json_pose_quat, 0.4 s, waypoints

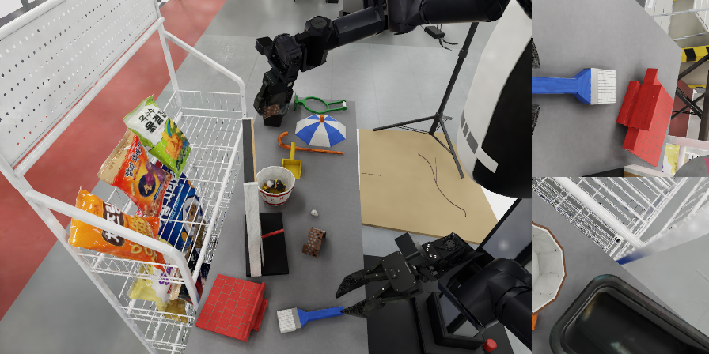R 545 -348 115, 21 -20 -96, -78 -63 -4, 70. L 311 254 46, 78 25 -58, 30 -95 0, 35. Camera 433 588 763, 9 -69 -71, -99 -13 -1
{"right": {"position": [0.545, -0.348, 0.115], "rotation": [0.046, 0.891, -0.429, 0.142], "gripper": 0.070}, "left": {"position": [0.311, 0.254, 0.046], "rotation": [0.071, -0.878, -0.136, -0.453], "gripper": 0.035}}

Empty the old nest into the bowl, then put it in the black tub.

{"right": {"position": [0.550, -0.412, 0.114], "rotation": [0.110, 0.906, -0.367, 0.179], "gripper": 0.029}, "left": {"rotation": [0.071, -0.879, -0.136, -0.452], "gripper": 0.034}}
